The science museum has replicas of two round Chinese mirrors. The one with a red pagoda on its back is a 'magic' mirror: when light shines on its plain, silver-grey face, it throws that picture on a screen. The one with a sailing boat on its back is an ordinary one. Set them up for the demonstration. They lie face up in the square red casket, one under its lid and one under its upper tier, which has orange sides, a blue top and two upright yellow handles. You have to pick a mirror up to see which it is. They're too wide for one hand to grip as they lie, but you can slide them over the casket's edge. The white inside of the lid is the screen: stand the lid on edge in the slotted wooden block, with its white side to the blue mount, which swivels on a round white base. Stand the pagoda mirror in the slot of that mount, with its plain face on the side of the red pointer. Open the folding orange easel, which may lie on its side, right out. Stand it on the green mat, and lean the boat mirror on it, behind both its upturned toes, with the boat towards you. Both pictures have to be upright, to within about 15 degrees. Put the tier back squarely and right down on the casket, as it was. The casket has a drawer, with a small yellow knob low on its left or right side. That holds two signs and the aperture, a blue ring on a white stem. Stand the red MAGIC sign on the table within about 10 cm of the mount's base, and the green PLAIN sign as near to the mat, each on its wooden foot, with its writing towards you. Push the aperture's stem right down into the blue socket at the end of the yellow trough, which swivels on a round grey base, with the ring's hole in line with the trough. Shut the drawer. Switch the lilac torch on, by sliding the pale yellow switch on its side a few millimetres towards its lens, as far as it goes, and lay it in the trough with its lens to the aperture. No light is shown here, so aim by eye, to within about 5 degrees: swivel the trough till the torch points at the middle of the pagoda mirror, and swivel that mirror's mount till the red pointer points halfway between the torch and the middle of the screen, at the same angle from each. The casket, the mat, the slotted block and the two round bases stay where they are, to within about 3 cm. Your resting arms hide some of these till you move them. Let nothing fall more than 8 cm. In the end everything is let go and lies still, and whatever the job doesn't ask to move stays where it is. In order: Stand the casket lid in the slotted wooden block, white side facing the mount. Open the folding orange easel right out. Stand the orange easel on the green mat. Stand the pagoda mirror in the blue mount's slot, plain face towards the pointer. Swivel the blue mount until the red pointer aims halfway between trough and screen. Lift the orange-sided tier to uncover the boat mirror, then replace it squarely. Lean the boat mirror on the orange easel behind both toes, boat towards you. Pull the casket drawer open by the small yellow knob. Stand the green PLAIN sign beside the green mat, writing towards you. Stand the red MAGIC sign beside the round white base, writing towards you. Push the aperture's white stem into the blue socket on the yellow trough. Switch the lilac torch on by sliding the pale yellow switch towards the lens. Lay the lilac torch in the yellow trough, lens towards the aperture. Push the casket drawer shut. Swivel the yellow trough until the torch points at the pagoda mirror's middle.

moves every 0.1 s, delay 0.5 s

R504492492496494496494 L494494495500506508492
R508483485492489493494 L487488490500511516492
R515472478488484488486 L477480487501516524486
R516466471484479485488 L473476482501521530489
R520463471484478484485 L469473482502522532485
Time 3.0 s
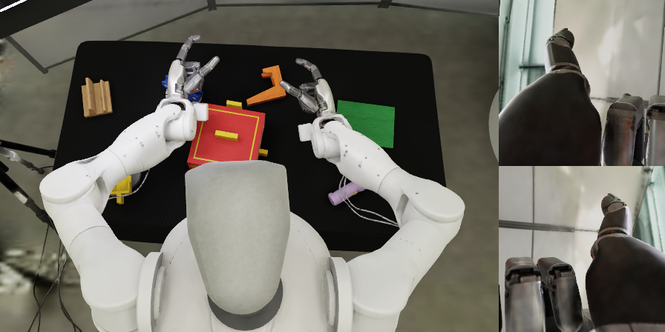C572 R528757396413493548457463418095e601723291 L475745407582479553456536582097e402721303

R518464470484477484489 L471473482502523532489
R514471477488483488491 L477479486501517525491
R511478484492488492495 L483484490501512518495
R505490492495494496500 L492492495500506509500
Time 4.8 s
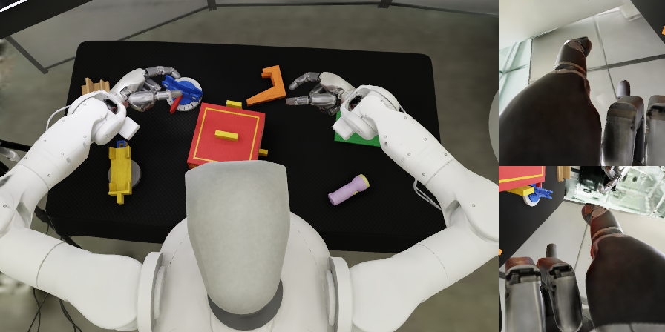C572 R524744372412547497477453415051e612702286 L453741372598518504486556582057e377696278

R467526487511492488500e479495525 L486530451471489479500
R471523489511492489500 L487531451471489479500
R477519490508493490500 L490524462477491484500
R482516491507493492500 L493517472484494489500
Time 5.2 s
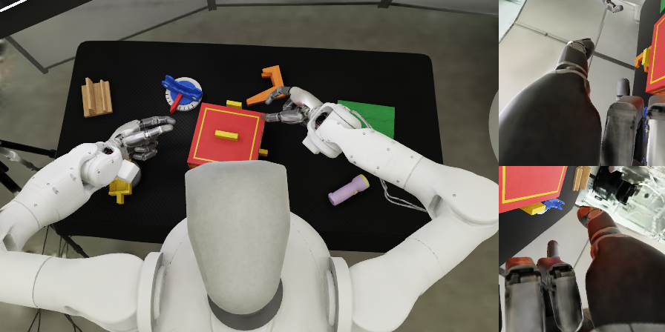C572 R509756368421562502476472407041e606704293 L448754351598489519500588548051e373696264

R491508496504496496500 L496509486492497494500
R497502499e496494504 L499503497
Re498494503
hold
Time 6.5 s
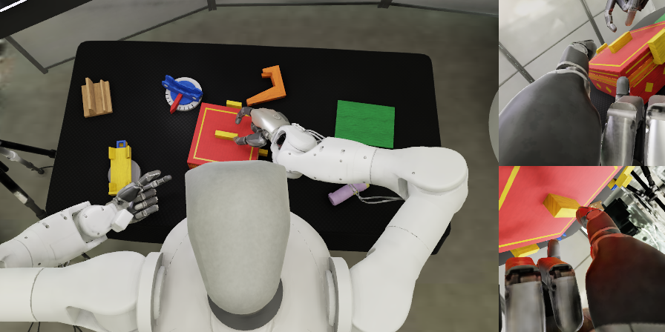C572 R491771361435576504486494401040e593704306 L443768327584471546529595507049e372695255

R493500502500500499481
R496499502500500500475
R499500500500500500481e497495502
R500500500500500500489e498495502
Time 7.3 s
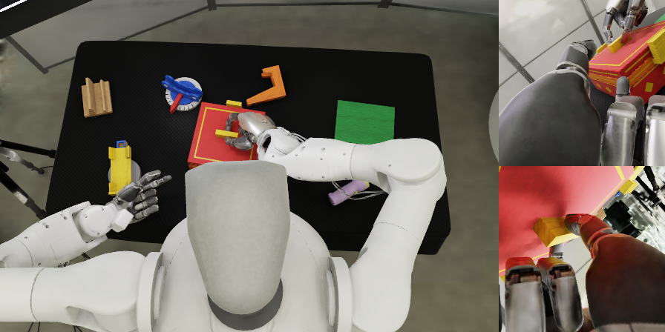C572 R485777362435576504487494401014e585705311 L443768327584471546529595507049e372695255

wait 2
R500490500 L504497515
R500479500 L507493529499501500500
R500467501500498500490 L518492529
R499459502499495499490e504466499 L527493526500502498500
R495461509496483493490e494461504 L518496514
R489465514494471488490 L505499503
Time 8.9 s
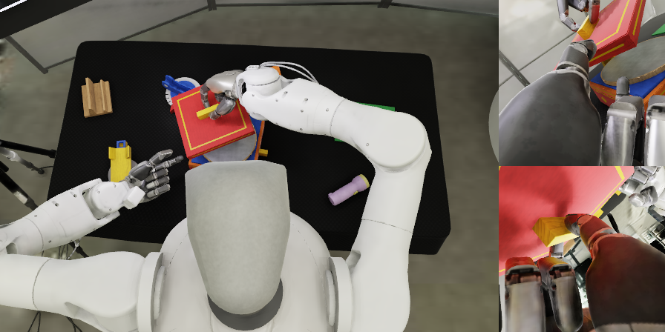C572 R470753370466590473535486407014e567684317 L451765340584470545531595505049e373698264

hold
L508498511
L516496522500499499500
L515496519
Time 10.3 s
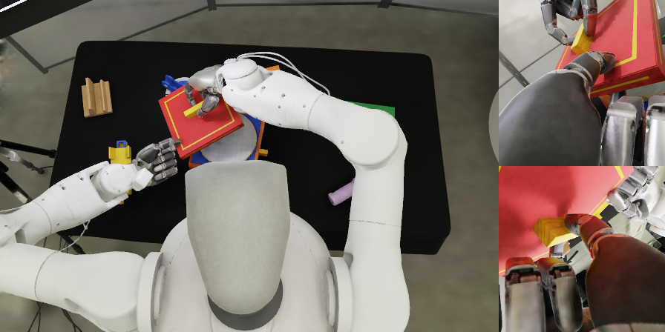C572 R465753370470592473539486409014e558684319 L455762351584469546532595505003e375701272

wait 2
R500500500500500500514
R500500500500500500508
R502500500500500500514
R503500501500500500509
R504500501500500500514
R504500501500500500511
R505490504500500500505
R507481506
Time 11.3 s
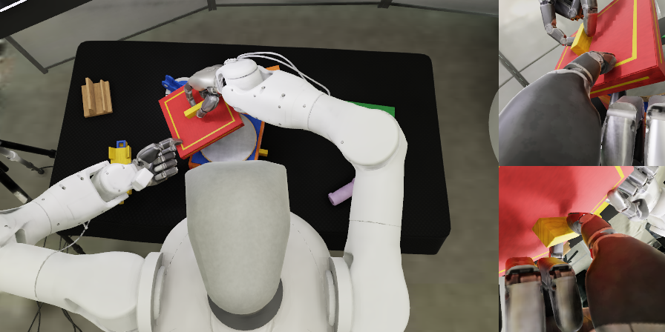C572 R465753370470592473539486409021e559684319 L456762351584469546532595505003e375701272

R508478507 L489503503495495495500
R507480506e507496498 L478505507489490491500
R514483513502501499500e509497498 L464502513483485485500
R522486520504501498500 L454498519479480480500
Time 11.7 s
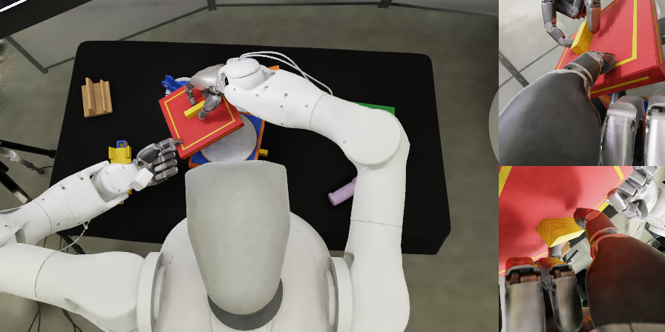C572 R467752371470591473539486409034e560683318 L456762351584469546532595505003e375701271

R533482528507502497500 L449492523479479478500
R542478535508503497500 L448487526480480477500
R547482538510503496500 L447483528481480477500
R549489536511502495500 L448481529482481477500
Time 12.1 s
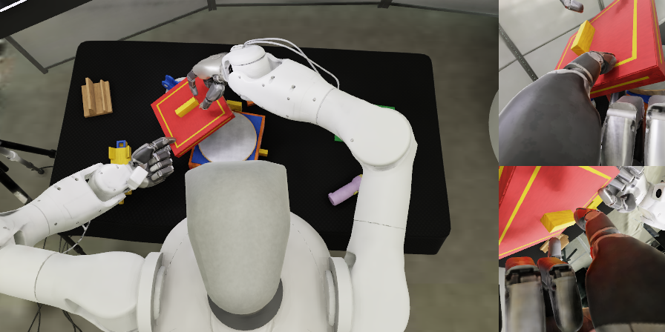C572 R471743375470592474538487409034e563680317 L446763355571466562546589496003e375700269

R550504532513503495507 L448480529483481476500
R550518528515504494507 L447480529484481475500
R541537518514503493505 L448483528484482473500
R532550510514503494500 L449485527484483472500
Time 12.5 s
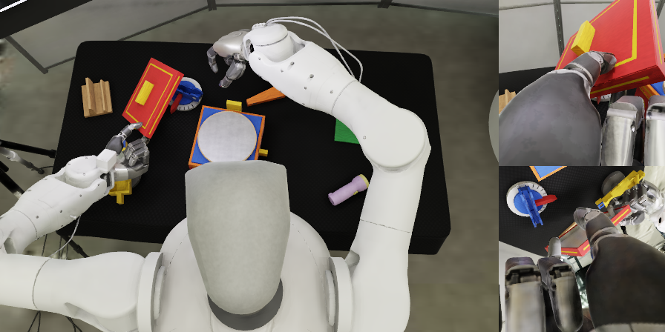C572 R487735389474596487535497406034e568677316 L423758366534471589576564491003e373697264

R521558503512502495500 L457494522486486476500
R514561499510502495500 L463502518488488479500
R508563496508501495500 L481511510493493488500
R504563496508501496500 L497517502
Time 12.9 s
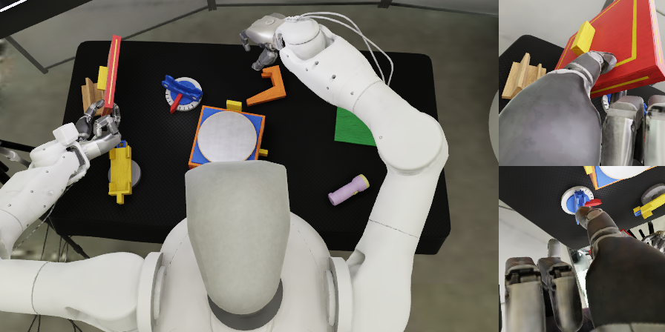C572 R507742402482598509532514406041e575679314 L400750378498490599596528505003e373696263

R501549497506501497500 L501511500
R500536497504500498500 L500503500
R500518499
R500505499
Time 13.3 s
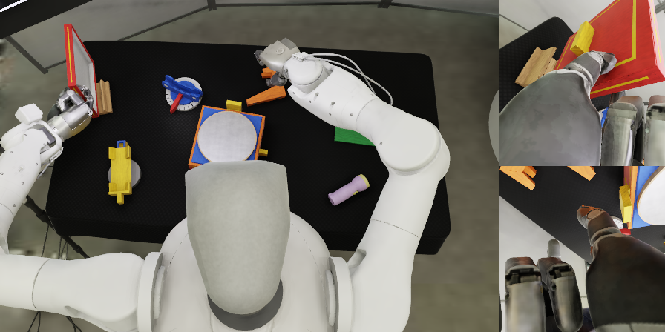C572 R514768402489596526531528409042e577689315 L384750386480509598598501520003e373697266

hold
hold
L500507501502501497500
L499514502504501494500
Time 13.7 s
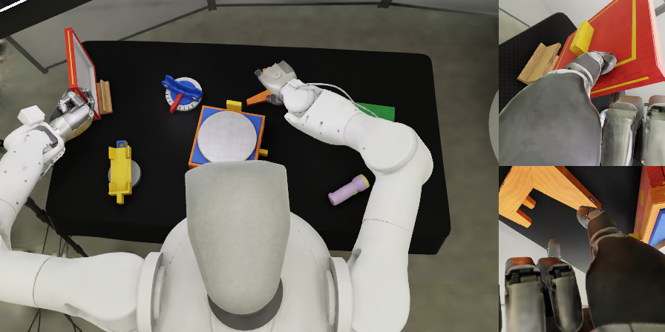C572 R514784401492594532531533411042e574697316 L384753386480510597598501520003e374698267

L499517501502501497500
L499517500
L499514499
L499514498
L500512499
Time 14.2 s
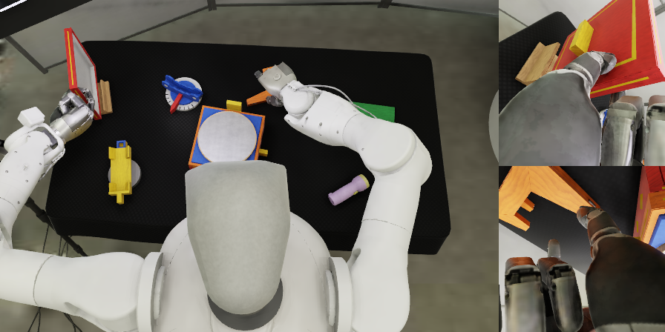C572 R514783401492594532531533411042e573698316 L384756386481507598598496519003e374699269

L501511499
L500506499
L500502499
hold
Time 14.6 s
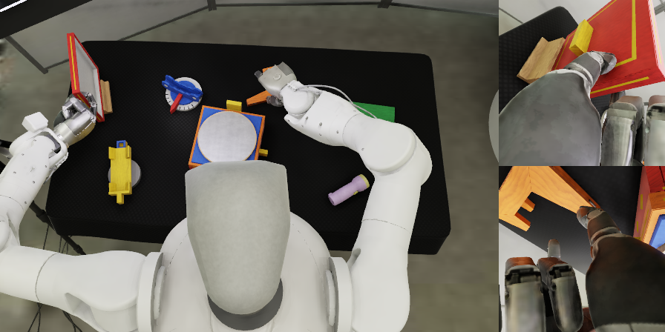C572 R514783401492594532531533411042e573698316 L383761386482507598598496519003e375704271

hold
R503504502502500493500 L500500500500500500514
R506509505504501487500 L501499500500500500509
R498512497504502489500 L502497499500500500522
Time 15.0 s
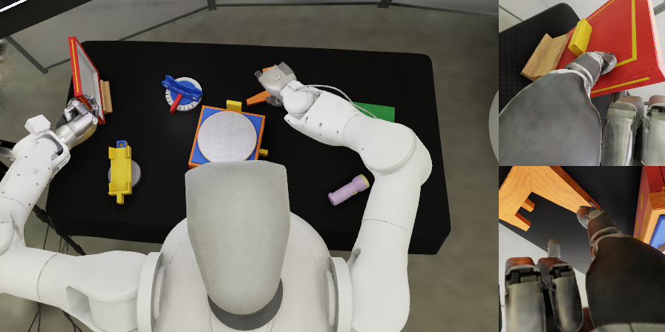C572 R514783401492594532531533411042e573698317 L383764386482507598598496519003e376706271

R490513488504502492500 L502496499500499500520
R492509491502501496500 L503495499500499500529
R497503498 L503494499500500500521
L503490491500500500509e496496488
L503487483e494489481
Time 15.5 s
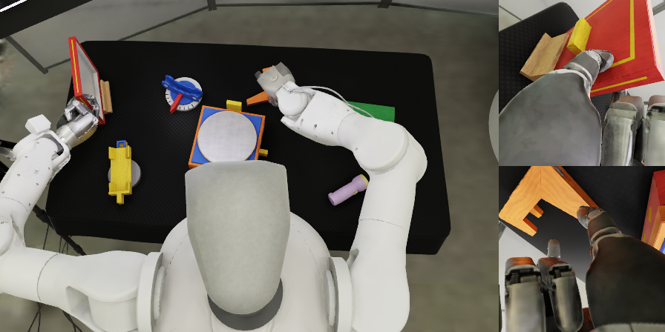C572 R515786402505593537534534412042e570698318 L384763386482507598598495518017e376706270

L502489481
L502487483
L514491483505499507500
L525495484510499513500
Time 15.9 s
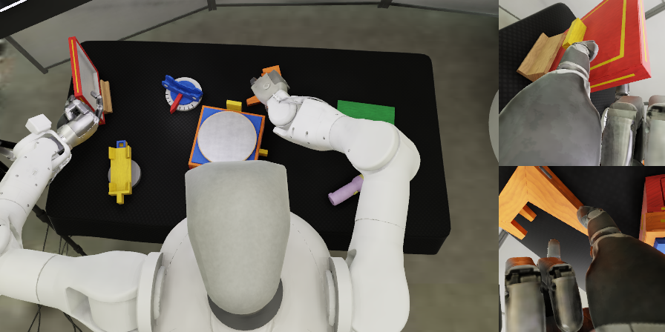C572 R513788400509592539534534412042e567698318 L386760384481507598598495519045e375704267

L539495484515499520500
L550493484520498527500
L551493491522499528500
L549494499522500527500
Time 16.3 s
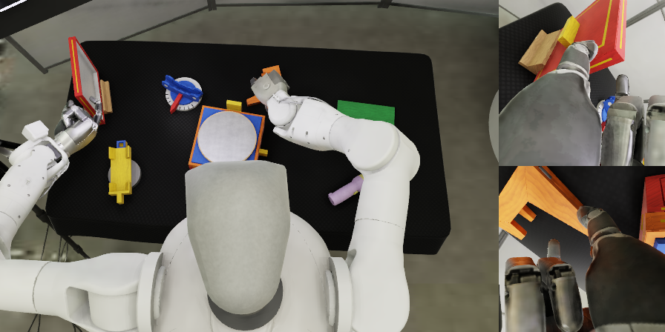C572 R513788400509592539534534412042e567698318 L389755377480503598598499520045e373699261

L548495506523501527500
L547496511523502527500
L545496515523502527500
L545496517523503526500
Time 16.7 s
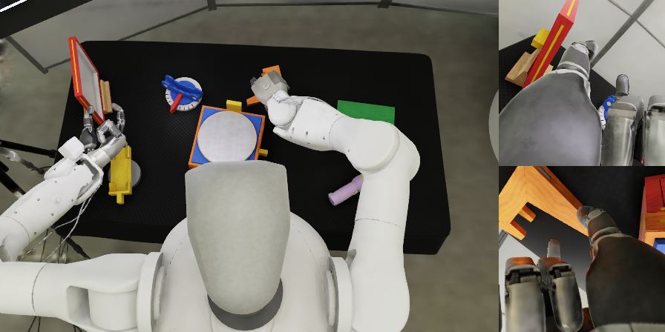C572 R513788400509592539534534412042e567698318 L409752371485469594592530525045e374701262

L545496518524503525500
L545496518524503525500
L547496516525504525500
L547496514525505525500
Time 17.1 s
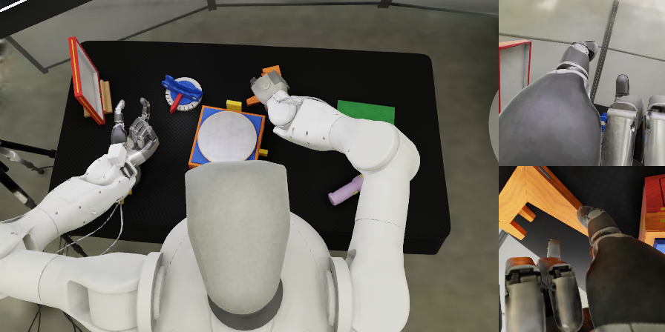C572 R513788400509592539534534412042e567698318 L429751376509437577573556539045e378713272

L538497509520504519500
L528497505515502513500
L514498502507501506500
L504499501
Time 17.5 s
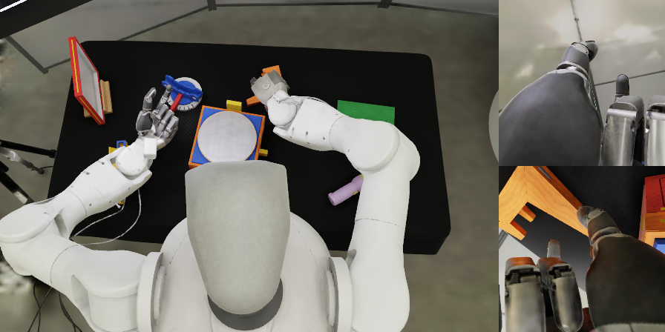C572 R513788400509592539534534412042e567698318 L448749384542423549550564558045e387724283

hold
hold
hold
hold
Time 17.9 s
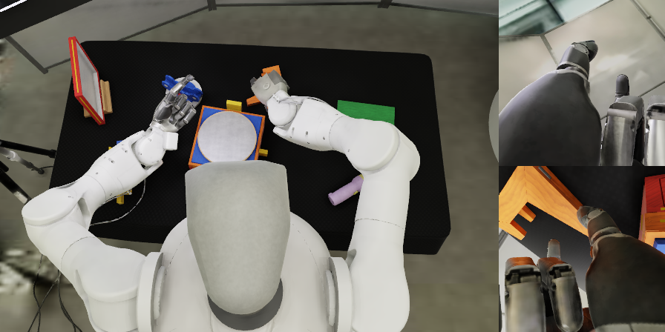C572 R513788400509592539534534412042e567699318 L460748387560426530539560570045e394728291

R501512505
R502524510
R500522507
R500515505
R498508503500500499485
R494504501500500500485
R496501501501500500467
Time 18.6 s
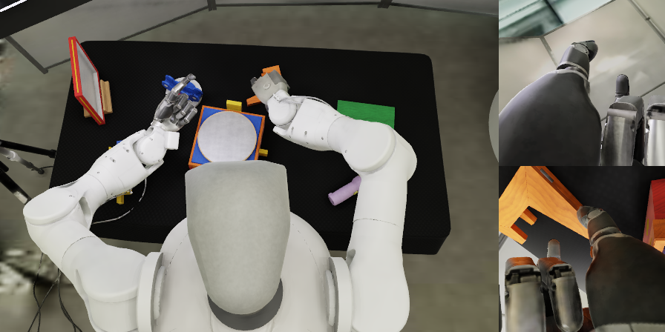C572 R514793402509592539534534412042e565702318 L460749387560426530539560570045e395728291

R499500500500500500473
R500500500500500500477
R500500500500500500477
R500500500500500500477
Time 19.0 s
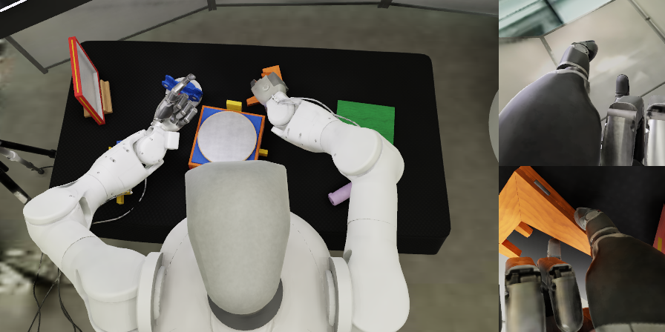C572 R513798404509592539534534412029e562707318 L460749387560426530539560570045e395728291

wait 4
R500489500 L503493501507505504500
R500477500 L506485501514509507500
R491461499497501510490 L517480512522511509500
R480451497494501519490 L527480522527512510500
R479443493495498526490 L534489509506495499500
R480440488496497532490 L536500495485479488500
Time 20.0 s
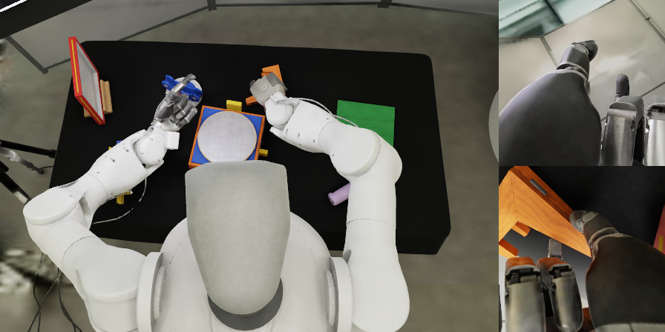C572 R512797403509592539535533412026e563705318 L461747387563426525540558571045e398728294

R489439485501495531490 L520506488483481490500e492524473
R494439481506492528490 L511503485487486492500e495523474
R494441476511489526490 L503503491493493496500
R493442473515486524490 L500502498
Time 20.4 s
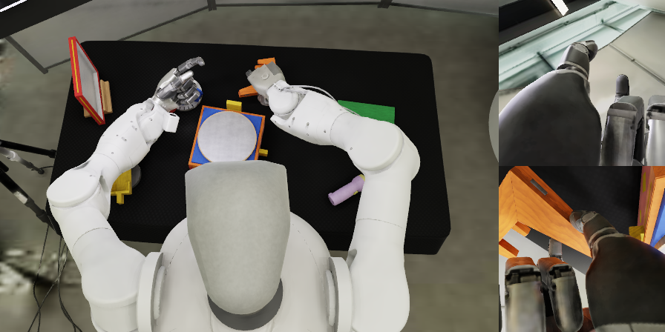C572 R505777401485594532527535410026e572697316 L471740392570428503540543581045e405731300

R484450469519481520490
R475456466523478517490 Le503511491
R474471472519482512490 Le504513489
R476484481514487507490 L500502500
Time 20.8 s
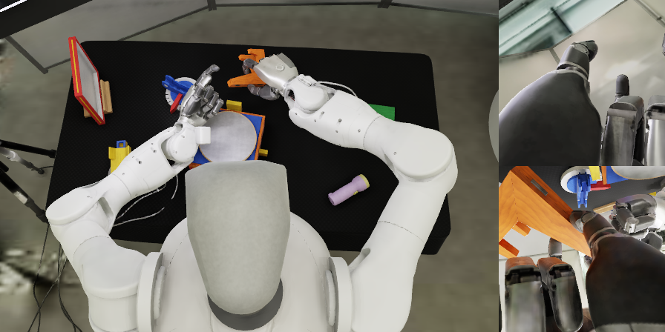C572 R499750392442575532519551416026e587695310 L478742387557424531530554579045e404737293

R486494490507493503490e496515501
R497499498e501511498
hold
hold
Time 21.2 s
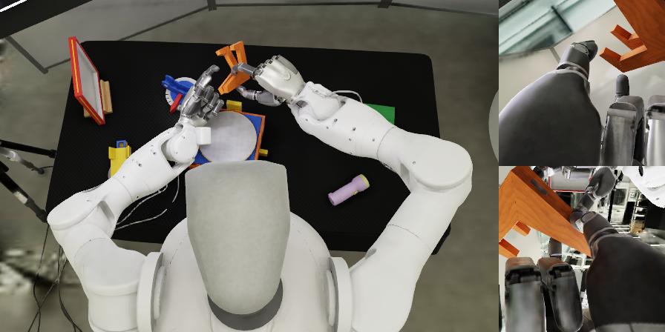C572 R491731378417547529524577441026e593699307 L478742387557424531530554579045e404739291

hold
hold
hold
hold
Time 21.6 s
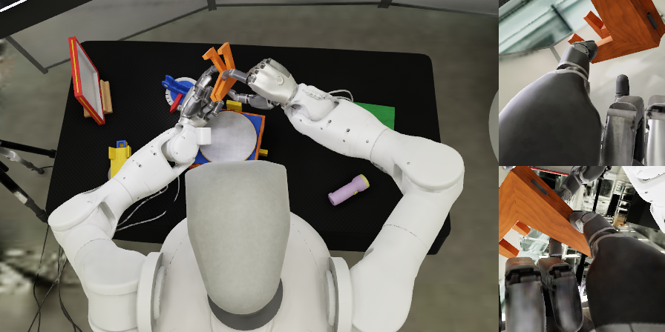C572 R487730375414543526525581448026e592702307 L478742388557424531529554579045e405740290

L507491505499499499500
L514482510498499498500
L513483508
L508488505e508507499
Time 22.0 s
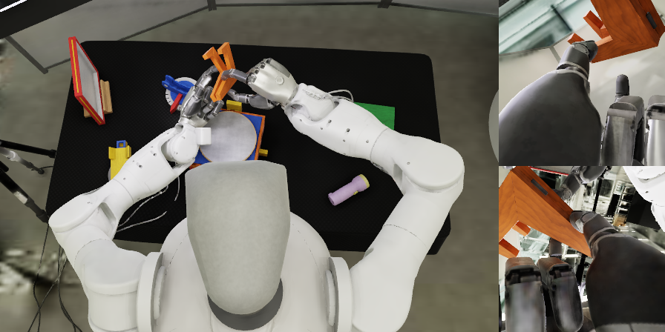C572 R487730376414543526525581448026e592702307 L478742388557424531529554579045e405740290

L502493504500500499483e506508496
L499498504499500499483
L498499503500500500465
L499500501500500500472
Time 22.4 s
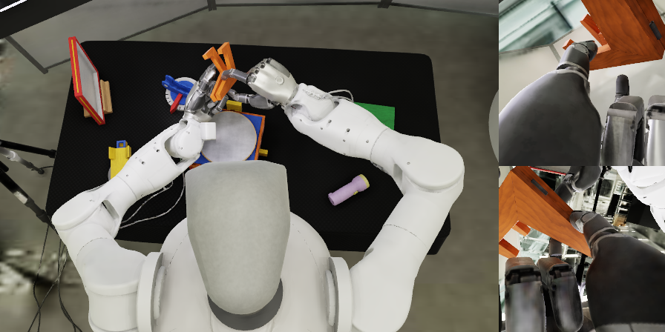C572 R487730376414543526525582448026e592702307 L482736391555423533530555578045e407741292

L499501500500500500478
L499500500500500500478
L499500500500499500478
L499501501
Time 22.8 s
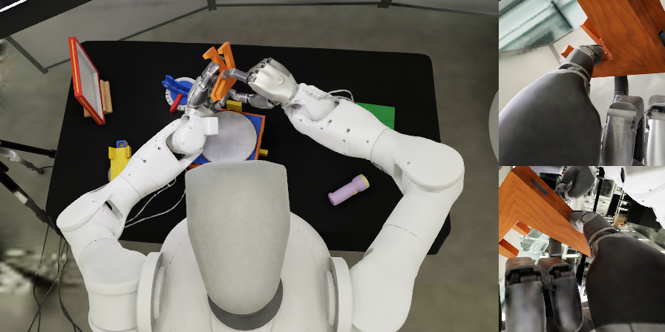C572 R487730376414543526525581447026e592702307 L482734392555423533530555578025e408742291

hold
hold
hold
R499500500500500500514
R500500500500500500505
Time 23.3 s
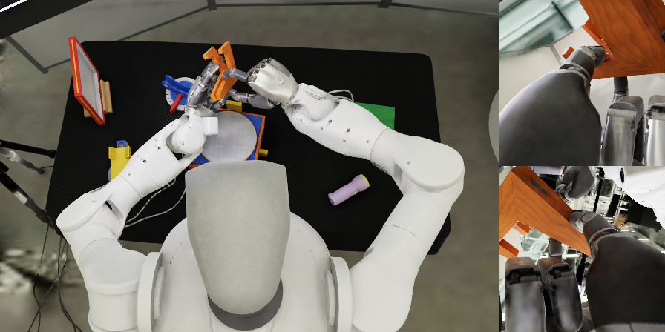C572 R487730376414543526525581447026e592702307 L482734392555423533530555578025e408742292

R501500500500500500511
R502502502500500500508e502512496
R502502502500500500513e503515496 Le503506495
R503504502499501500510 Le504507494
R511497499499500500505
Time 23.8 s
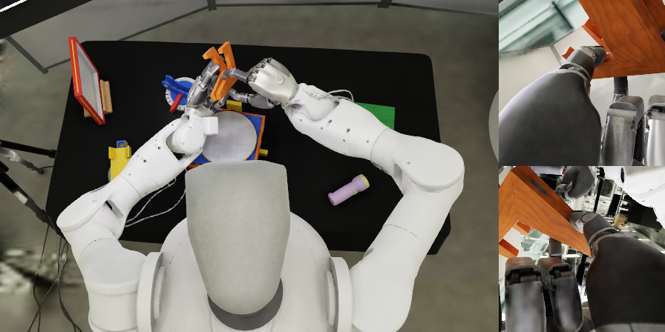C572 R487730376414543526525582448028e592703307 L482735392555423533529555578025e409742291

R519492496
R521490496 L505498498505503507490
R520491495e516503485 L511498496509505513490
R521496491494503506500e518511481 L516498495514507520490
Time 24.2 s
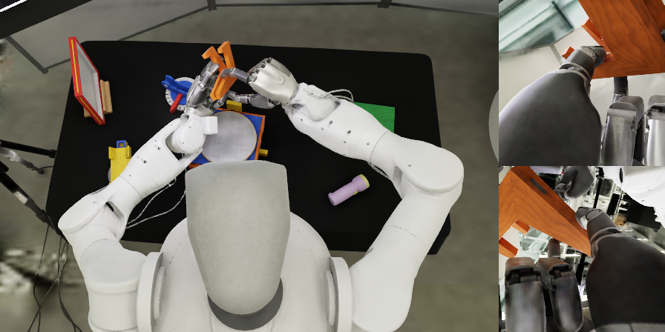C572 R488730376413543526525582448042e593705306 L482735392555423533530555578025e409743291

R522503488488506512500 L521497493519510526490
R528507485480507518500 L522496494520510527490
R534509482475507522500 L522497494519510527490e500484515
R535511484473506522496 L522497493519510527490
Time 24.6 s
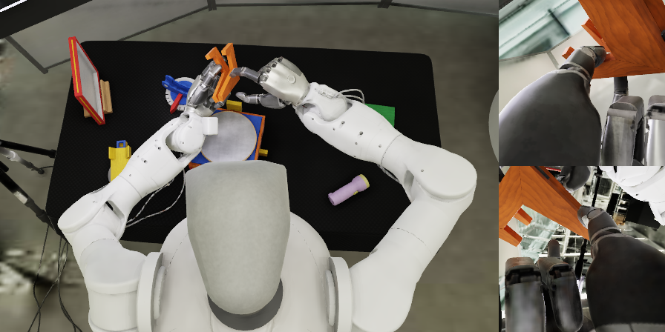C572 R496726374413543525525582448043e599706301 L484734391563427526527552581025e409741293

R534512487471504522500e516514466 L522497493520510527490
R532513490470502521500e514512469 L523497493520510527490
R530514492470501520500 L523497494519510527490
R528513494470500519500 L523496494519510527490
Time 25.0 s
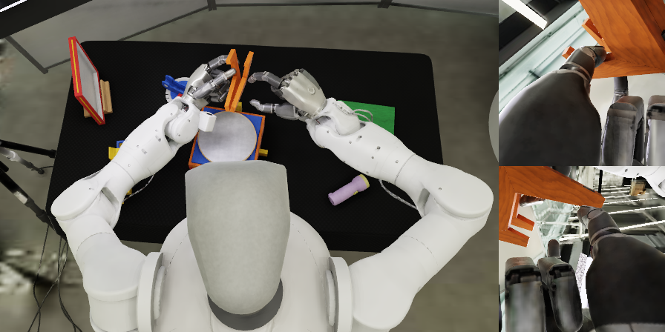C572 R507727367406526524500567425043e607711290 L494733388590457497522538590025e407733299

R526513496470500519500 L523495493520509527490
R524513499470499520495 L524496493520509527490
R522513500470498521495 L524496494520510527490
R520513502471498521500 L524495493520510527490
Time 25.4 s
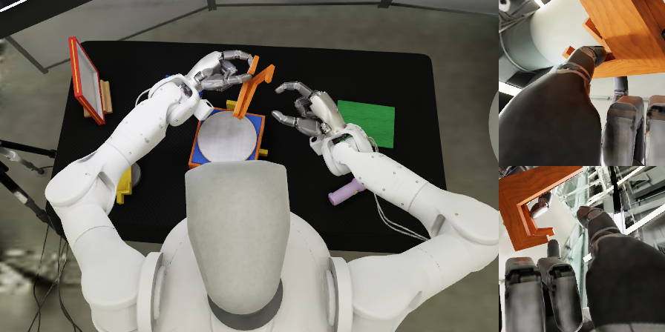C572 R521732363402505520482523404042e614715278 L504733385597501475524520595025e408723306

R518512503472498521500 L524495493520510527490
R515512504472498523500e501504491 L525495493520510527490
R513512504473499524500e500506493 L525494494520510527490
R509511504475500525500 L526494493520510527490
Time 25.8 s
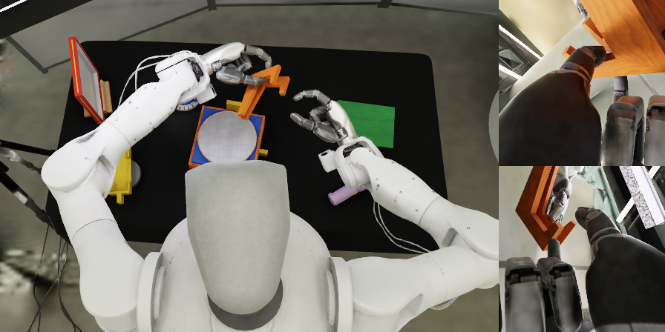C572 R531737362403484521484472405036e617714271 L513731382581549469534504594025e412711314

R507509505476501526500 L526495493521510526490
R502508505478502528500 L521496494516508520490
R499507505479504529500 L517496496512505515490e525478502
R497505504484504523500 L510497498506503507490e514487501
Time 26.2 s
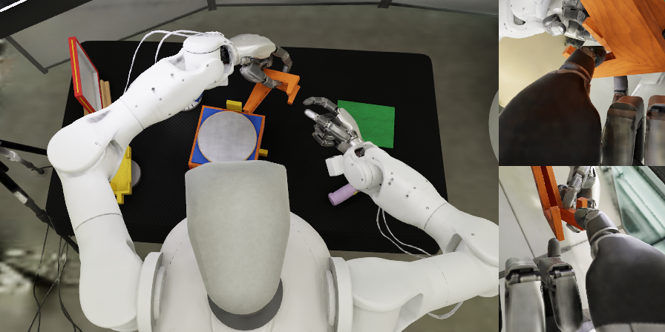C572 R538742364412462530504432426036e618714268 L523730380547585478549496587025e421697320

R496503502490504516500 L505497499
R498502501495502508500 L502499501
L503499501
L503499500
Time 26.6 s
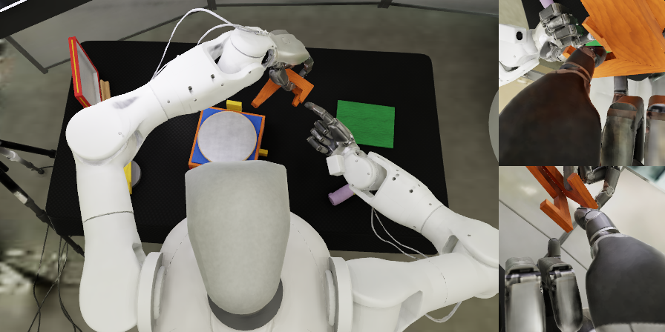C572 R540745367434444550534419453036e617717268 L531729377514599496561495579025e432687323

hold
hold
hold
hold
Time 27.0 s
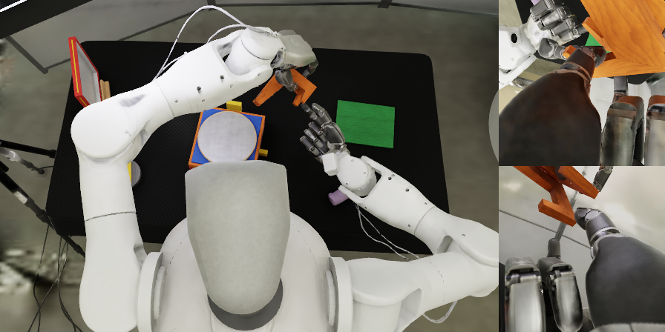C572 R539745368444440558543420459036e616719268 L531728377514599496562494578025e434684323

R493494509500499501500
R486488518500498502500
R487488515
R491491509
R497496507500500500479
R501499507500500500479
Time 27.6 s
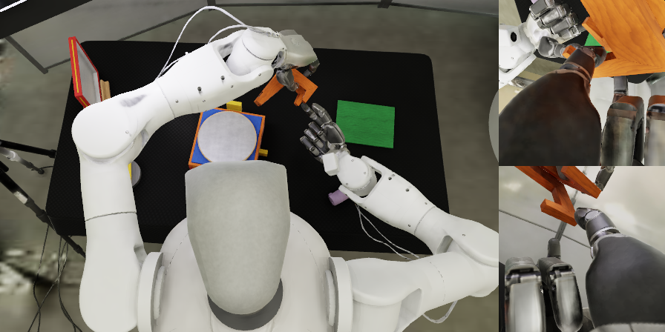C572 R538745369444440557544420459036e615720269 L532728377514599497562494578025e435684323

R501499504500500500480
R500499501501500500487
R500500500501500500493
R500500500500500500493
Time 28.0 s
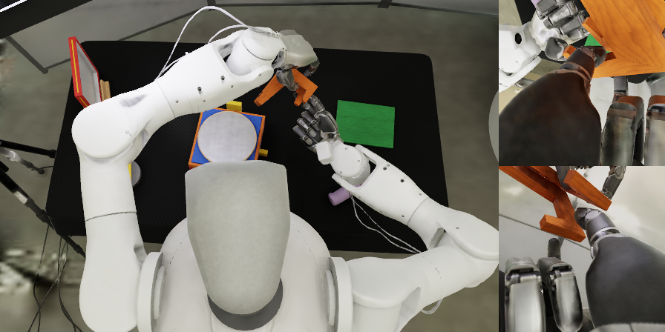C572 R534741374444439557546421460022e613721273 L532728377514599497562494578025e435684323

R500500500500500500493
hold
hold
hold
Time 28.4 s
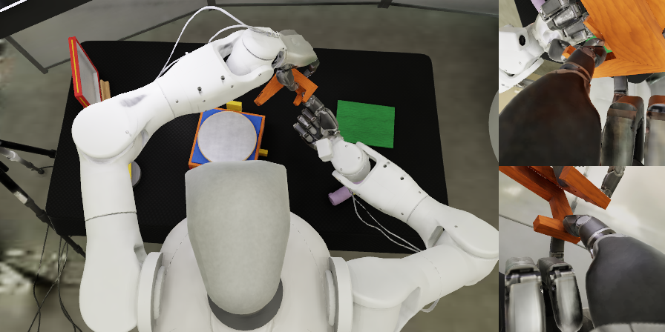C572 R534741375445439556546421459010e613722274 L532728377514599497562494578025e434684323

hold
R496504503505500506493 L500496500496500494490
R493508506510499512493 L500493500491500488490
R491510506510499513493 L498493500489501486490
R491509506510499514493 L498492500489501486490
R490508507511498514493 L498492500489501487490
R490508508511499514493 L498492501489501487490
R489507508511499514493 L497492502489501486490
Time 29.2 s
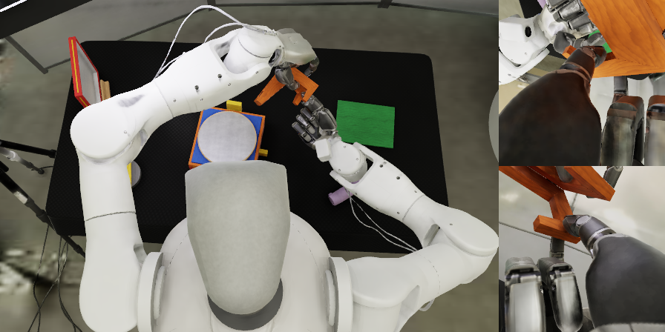C572 R533742376450430551553429454010e609727276 L532727377523597491561493579025e433686323

R489506508510499514493 L496493502489501486490
R493503505505499508493 L497496501494501492490
R498501502
L501498500
